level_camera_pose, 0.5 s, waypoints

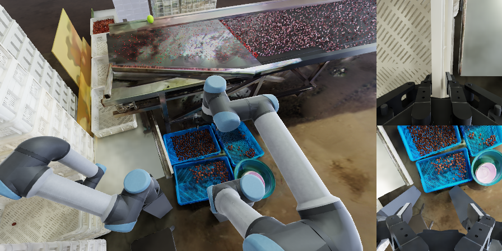R 95 664 436, 0 100 3, 100 0 -8, 85. L -730 1190 190, -16 99 -5, 93 17 32, 18. Camera 1292, 0 83 56, 100 0 0
R524666359500600503600500492085 L317798298484599495593517532018

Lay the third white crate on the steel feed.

L319789298473596491591528531000
